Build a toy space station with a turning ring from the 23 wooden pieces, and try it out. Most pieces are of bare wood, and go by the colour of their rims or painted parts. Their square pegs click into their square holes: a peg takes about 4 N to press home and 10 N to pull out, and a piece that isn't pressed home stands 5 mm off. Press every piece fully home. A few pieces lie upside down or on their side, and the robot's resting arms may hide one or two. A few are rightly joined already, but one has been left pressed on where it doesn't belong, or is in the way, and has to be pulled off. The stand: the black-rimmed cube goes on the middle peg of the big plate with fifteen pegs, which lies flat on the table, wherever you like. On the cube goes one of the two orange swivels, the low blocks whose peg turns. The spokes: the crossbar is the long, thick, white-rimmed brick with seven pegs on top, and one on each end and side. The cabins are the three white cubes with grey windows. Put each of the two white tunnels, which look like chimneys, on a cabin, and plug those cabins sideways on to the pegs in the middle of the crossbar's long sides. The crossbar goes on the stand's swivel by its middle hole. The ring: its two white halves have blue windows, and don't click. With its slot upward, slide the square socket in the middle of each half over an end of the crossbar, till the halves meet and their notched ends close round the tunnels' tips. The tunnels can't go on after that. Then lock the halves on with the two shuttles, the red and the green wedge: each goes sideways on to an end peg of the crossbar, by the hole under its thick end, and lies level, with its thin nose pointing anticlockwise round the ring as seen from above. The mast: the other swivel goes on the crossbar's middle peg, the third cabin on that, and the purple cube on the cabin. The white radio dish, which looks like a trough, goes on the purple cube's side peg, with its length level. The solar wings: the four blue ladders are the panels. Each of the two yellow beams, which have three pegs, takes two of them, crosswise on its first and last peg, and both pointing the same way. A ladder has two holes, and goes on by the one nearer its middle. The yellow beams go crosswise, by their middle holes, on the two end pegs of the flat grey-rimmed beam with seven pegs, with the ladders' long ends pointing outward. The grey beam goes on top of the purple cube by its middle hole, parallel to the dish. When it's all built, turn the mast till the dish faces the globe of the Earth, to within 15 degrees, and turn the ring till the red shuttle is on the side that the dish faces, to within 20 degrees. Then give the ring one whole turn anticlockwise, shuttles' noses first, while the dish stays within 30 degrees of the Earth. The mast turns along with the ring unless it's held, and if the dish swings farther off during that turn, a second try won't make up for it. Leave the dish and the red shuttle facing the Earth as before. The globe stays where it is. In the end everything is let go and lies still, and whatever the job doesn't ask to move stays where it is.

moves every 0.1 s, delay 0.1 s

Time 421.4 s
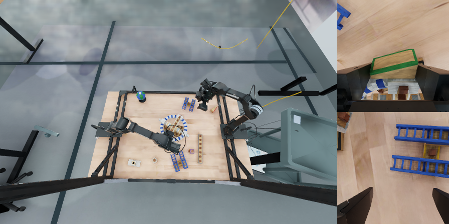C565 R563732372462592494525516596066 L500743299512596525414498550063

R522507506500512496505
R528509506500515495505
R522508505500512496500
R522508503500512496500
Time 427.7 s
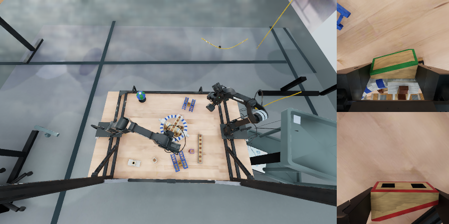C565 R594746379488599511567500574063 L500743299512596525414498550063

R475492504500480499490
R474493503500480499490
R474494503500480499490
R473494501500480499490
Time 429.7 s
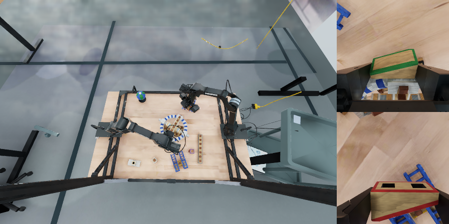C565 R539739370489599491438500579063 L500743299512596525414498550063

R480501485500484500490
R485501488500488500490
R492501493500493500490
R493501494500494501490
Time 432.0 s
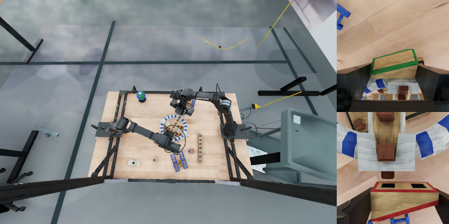C565 R526741358493599486415501552063 L500743299512596525414498550063

R498500497
R498500498
R498500497
R498498497
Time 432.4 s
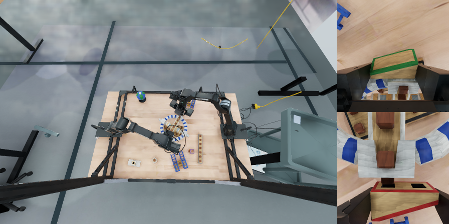C565 R525741357493599486415501552063 L500743299512596525414498550063

R499498498
R500499498
R500500497
R500501497
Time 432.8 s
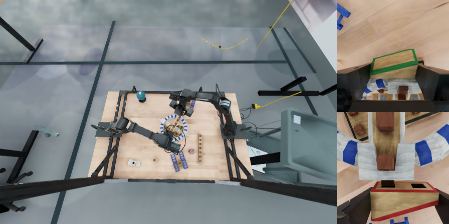C565 R525741357493599487415501553063 L500743299512596525414498550063

R499502498499499501490
R499502498
R498501498
R497499499
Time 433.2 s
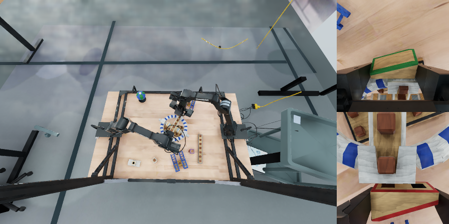C565 R524741356492599486415501552063 L500743299512596525414498550063

R497499500
R498498499
R499498499
R498498497
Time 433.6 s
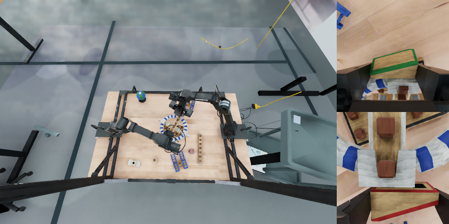C565 R524741356493599486414501552063 L500743300512596525413498550063

R497498496
R498499496
R498500496
R497499494
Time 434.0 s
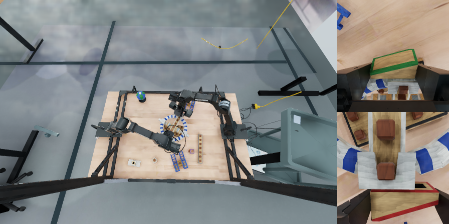C565 R524741355493599486415501552063 L500743299512596525413498550063

R498499495
R498500496
R498500495499500501490
R498499494
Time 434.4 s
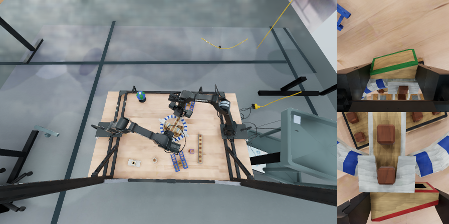C565 R523741354493599486415501552063 L499744299512596524413498550063

R497499494
R496499493498499501490
R496498493
R497499493
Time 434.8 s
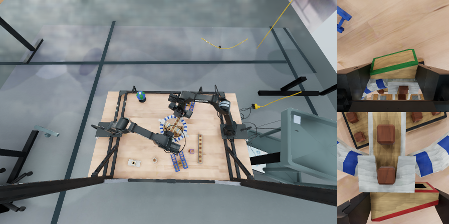C565 R523741353493599486415501552063 L499744298512596524414498550063

R496499492 L501500502
R500500500500500500490 L501499502
R500500500 L501500503
R499500497 L502500503
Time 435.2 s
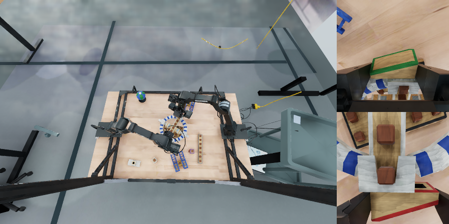C565 R523741353493599486415501552063 L499744298512596524414498551063

R499500497 L501500502
R498499496 L501500502
R498499497 L500500502
R499500499 L501500502
R500500501 L501500503
R500500500500500500507 L500500500499500500507
L499501498
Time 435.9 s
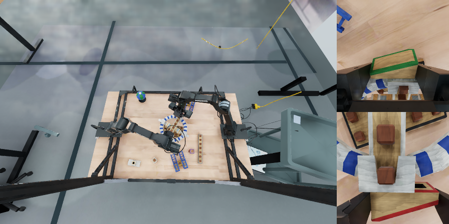C565 R523741353493599486415501552063 L499743299512596524414498550063

R498499499500500500517 L499501498500501501517
R499500499499500500517 L499500499500501501517
R499500500499500501511 L500499499500500500512
R500501500
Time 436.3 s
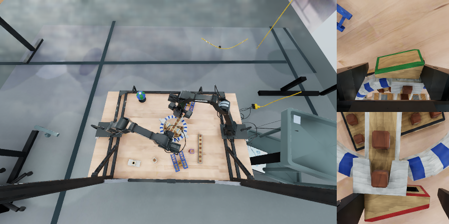C565 R522741353492599485415501552078 L500743299512596524414498551079

R501501500
L499501499
hold
R501489500 L498491498
R502479501 L498480497
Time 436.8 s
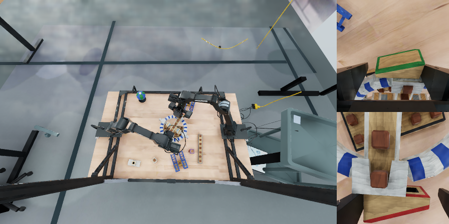C565 R522741353492599485415501552079 L500743299512596524414498551080

R501473502 L498473496
R501473502 L498473496
R511474496 L491479508498503500500
R522476490 L483485518497506500500
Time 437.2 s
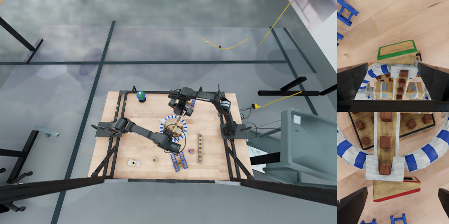C565 R523731353492599485415501552079 L498733298512596524414498551080

R526477488500501501500 L479489524496507500500
R517486493 L487493514497505500500
R517487491500501501495 L485495512497505500500
R522484487500501501495 L479496516497506500500
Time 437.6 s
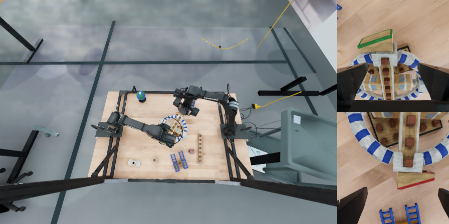C565 R531723350491598485415500553078 L492729305513597519418500557080

R527481483500502502500 L474495520496507499500
R518488489 L485496513497505499500
R517491488499501502500 L483499510497505499500
R523489484499502502500 L477501512497507499500
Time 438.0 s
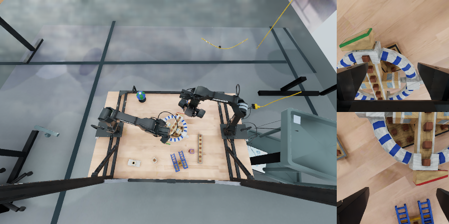C565 R540716344488598486416498555075 L484727312515598513423503563080

R527486480499503503500 L471501517497508498500
R517491487500502502500 L482500511498505499500
R516496484499503503494 L481503508498505498500
R519496477498505505494 L474506510497507498500
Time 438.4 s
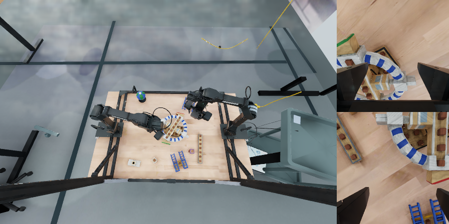C565 R548712338485598485418496557074 L475727317518598509428507569080

R521494473498506506500 L470508513497508498500
R508496472497506507500 L470510512498509497500
R497499470496507508500 L469513509498509496500
R492500471495507508500 L470514508498508496500
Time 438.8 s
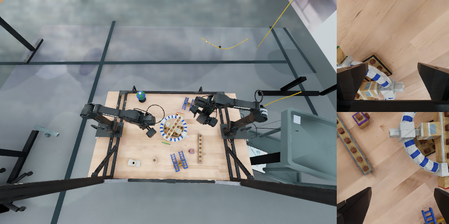C565 R553710327475595484424490564070 L464730322522597503436512576080

R483499475494506507494 L483508505498504498500
R474499478494505506494 L495502501
R469499477494505506500
R481499486497503504500
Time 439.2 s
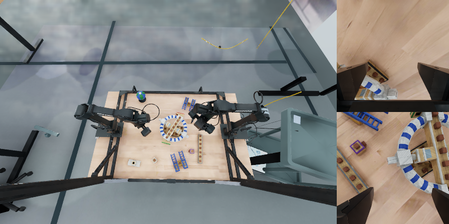C565 R545710317464591480430488571065 L458733324525597500441515579080

R480500488497502503500
R473501485496502503500
R467501480495502504500
R480500487497502503500
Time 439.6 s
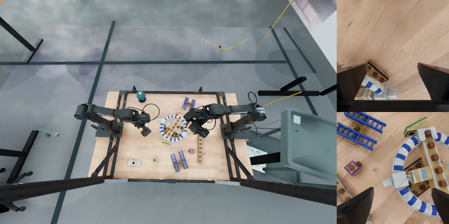C565 R535710311459588477434488574064 L458733324525597500441515579080

R480502488497501502494
R474503484496502502494
R468504480496502502500
R480503488497501501500
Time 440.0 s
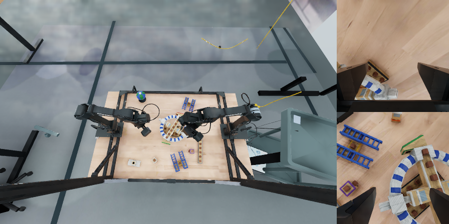C565 R525711305456586474436490576059 L458733324525597500441515579080

R481504488497501501500
R475507484497501502500
R469508478496501502500
R480505487
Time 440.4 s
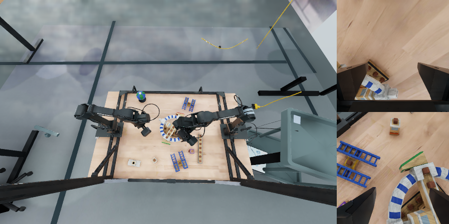C565 R516714299454584471437492577059 L458733324525597500441515579080

R481506488498501501495
R476509483497501502495
R471512478496501502500
R482508487
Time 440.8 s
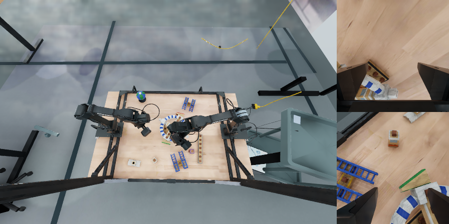C565 R506717292452582469438493578055 L458733324525597500441515579080

R483509487
R478513483498500501500
R473516479497500501500
R483510486
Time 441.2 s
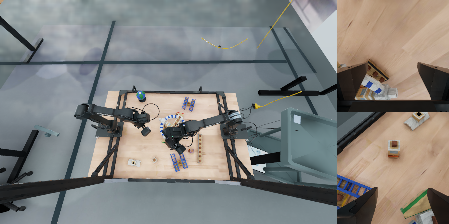C565 R498723286451580467439495579055 L458733324525597500441515579080

R484511487498501501500
R480516484497501501500
R476521480497500501500
R485513487
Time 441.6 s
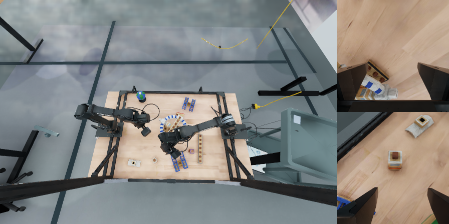C565 R490729280450579465440497580055 L458733324525597500441515579080

R486514487498500500500
R482520485498501500500
R480523483498501500500
R487516488
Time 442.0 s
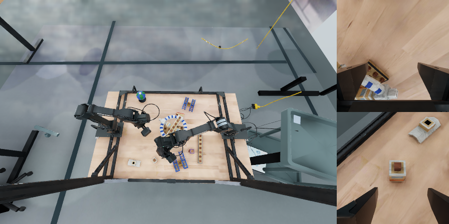C565 R484736274449578463440499580055 L458733324525597500441515579080

R490512492499500501500
R491512492
R491514493
R493511494499500500500
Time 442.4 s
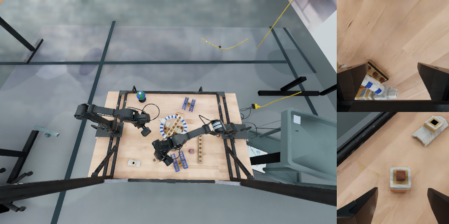C565 R480742270449577462440500580055 L458733324525597500441515579080

R494508495
R496507496
R496506497
R496504497
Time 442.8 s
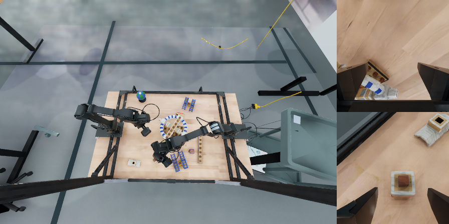C565 R478745269449577461440500580055 L458733324525597500441515579080

R497504498
R498504498
R498504498499500500500
R497504498
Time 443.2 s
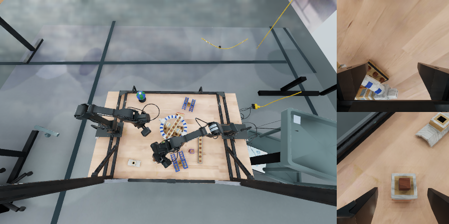C565 R477747268449577461440500580055 L458733324525597500441515579080

R498502499
hold
hold
hold
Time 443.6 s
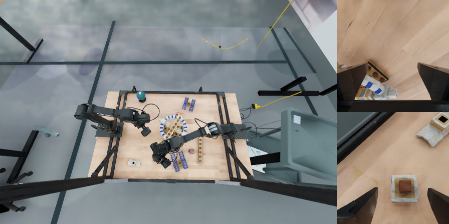C565 R476748267449576461440501580055 L458733324525597500441515579080

R498509499
R496516499
R496516499
R496512499
R496509499
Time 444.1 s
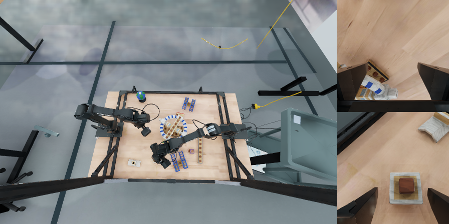C565 R475753267449577461440501580055 L458733324525597500441515579080

R496508499
R497507498
R498505499
R498504499
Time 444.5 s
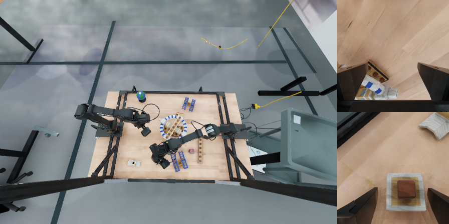C565 R474756267449576461440501580055 L458733324525597500441515579080

R498504499
R498505499
R499504499
R498504499
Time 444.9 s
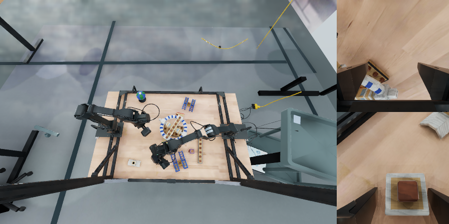C565 R474758266449576461440501580055 L458733324525597500441515579080

R499502499
hold
R500500500500500500460
R500500500500500500460
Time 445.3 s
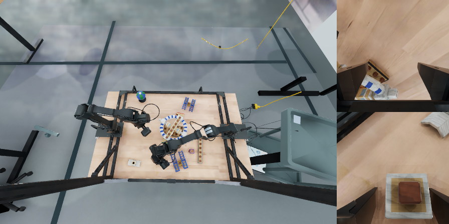C565 R473759266449576461440501580048 L458733324525597500441515579080

R500500500500500500460
R500500500500500500470
R500500500500500500470
R500500500500500500470
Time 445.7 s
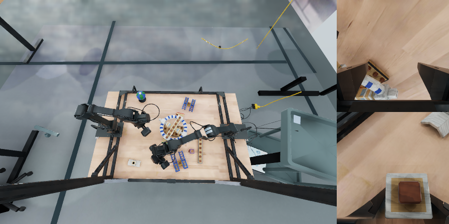C565 R473759266449576461440501580031 L458733324525597500441515579080

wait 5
L498498485502506500494
L497496470504511500494
R499500500 L498495466504512500500
L496497468503511500493
L494501466504512500493
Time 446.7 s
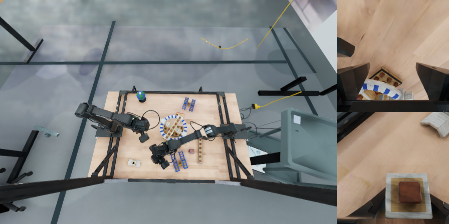C565 R473759266449576461440501580031 L457731313525597500452512587073

L493502466504512500500
L491503467504512499493
L489505467503512499494
L488506468503512499500
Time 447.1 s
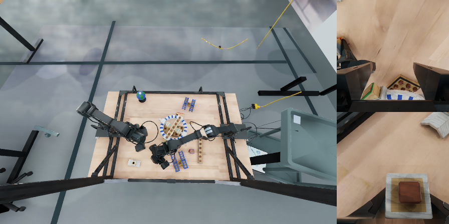C565 R473759266449576461440501580031 L453732300526597501468507595064

L486508469503512499493
L484509470504512498493
L482509470503512498500
R500492500 L481510471503512497500
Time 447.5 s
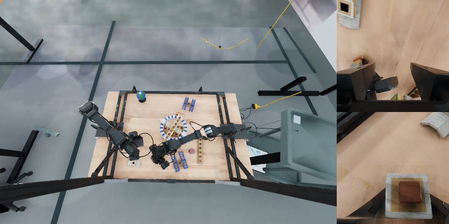C565 R473759266449576461440501580031 L447735287528596501485504599056

R501485500 L479512472503512497500
R500481501 L478513474503512497500
R501479505 L477515477502511498500
R502478508501499499490 L476517479501511497500
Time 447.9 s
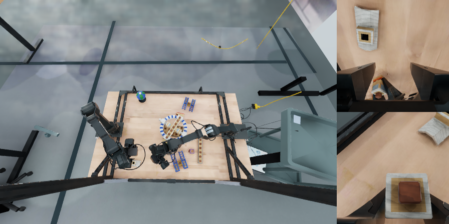C565 R473753266449576461440501580031 L439740276531595499502500600055

R501477511 L475518481502511497500
R504477517502497499490 L486510488501506498500
R506477524503496499490 L496503496
R506478525503496499490
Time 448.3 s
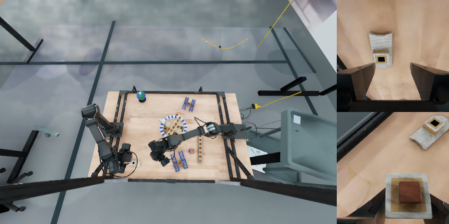C565 R474744272451578461438501579031 L431745270534594497514498599055

R508480527502496499490
R511481528502495499490
R512483528502495499490
R513485528501496498490
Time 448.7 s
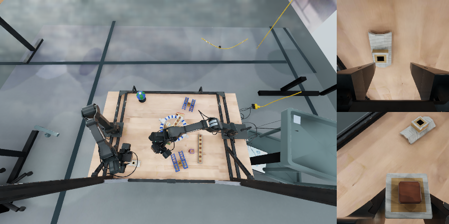C565 R477736283454580460434499575031 L432745270534594497513498599055

R515487529501495498490
R515487529501495499490
R516489529501495499490
R518489529501495499490
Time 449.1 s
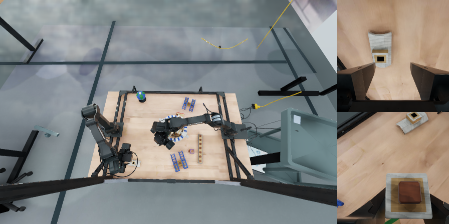C565 R483730294458581458429499570031 L432746270534594497513498599055

R519490528500495499490
R520493528500495499490
R522493528499495500490
R522495527499495500490
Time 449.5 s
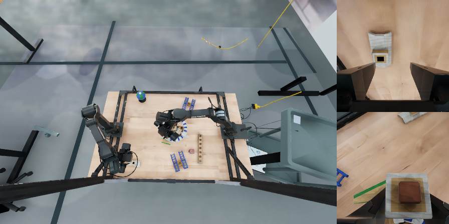C565 R490726306462581455424501566031 L431746270534594497513498599055

R523499526499495501490
R524501525498495501490
R522502522498495501490
R514501514499497500490
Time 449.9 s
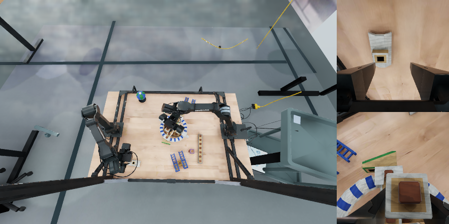C565 R500725316464579451420501560031 L431746270534594497513498599055

R512504510499498500490
R512507508499498501490
R512508509
R509507507499498501490
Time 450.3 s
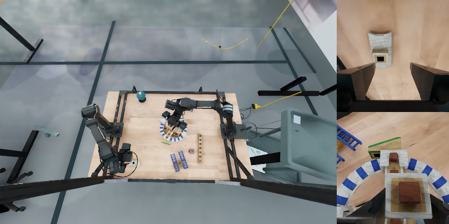C565 R505726320465578449418501557031 L431746270534594497513498599055

R507504505
R506504505
R505503504
R504502503499499500490
